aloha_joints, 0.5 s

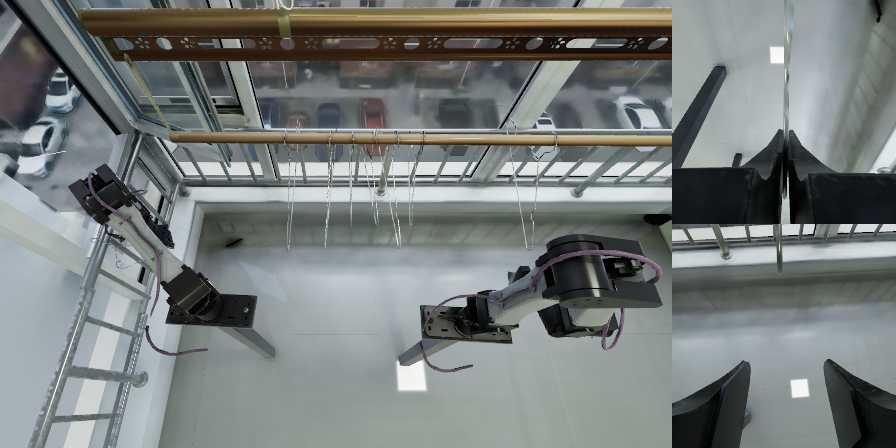R joints -91 93 21 -17 -65 -92, 137 -481 -2, 91 -2 -42, 0 -100 4, 60. L joints 49 163 91 -13 -6 -44, 269 608 -254, -3 14 -99, 100 5 -2, 2. Camera -184 -8 857, 46 3 -89, 6 -100 0
[0.848, 2.837, 1.589, -0.235, -0.111, -0.763, 0.03, -1.582, 1.627, 0.368, -0.301, -1.139, -1.604, 0.69]

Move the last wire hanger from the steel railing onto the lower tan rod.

[0.845, 2.784, 1.567, -0.219, -0.124, -0.773, 0.00, -1.582, 1.627, 0.368, -0.301, -1.139, -1.604, 0.70]
